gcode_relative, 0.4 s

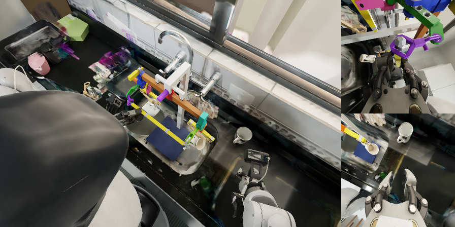R 417 -311 205, 58 28 -77, 43 -90 -1, 27. L 357 157 218, 83 -52 22, -24 3 97, 14. Camera 149 -174 931, 35 28 -89, 62 -78 0

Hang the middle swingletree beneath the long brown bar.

T1 G91 G1 X0.0 Y0.0 Z0.0 A0.0 B0.0 C0.0 S27.7
T2 G91 G1 X0.8 Y0.4 Z-8.2 A0.8 B-0.3 C0.3 S0.0
